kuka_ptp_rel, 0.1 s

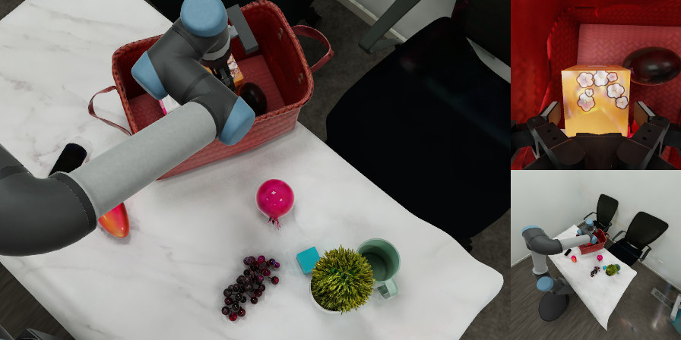R joints -186 -58 86 -125 -85 22, 712 86 126, 13 8 -99, -45 -88 -13, 85. Camera 240 -377 1399, 25 20 -95, 61 -79 0

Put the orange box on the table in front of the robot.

PTP_REL {A1 0.04, A2 0.36, A3 0.13, A4 -0.49, A5 0.00, A6 0.04}
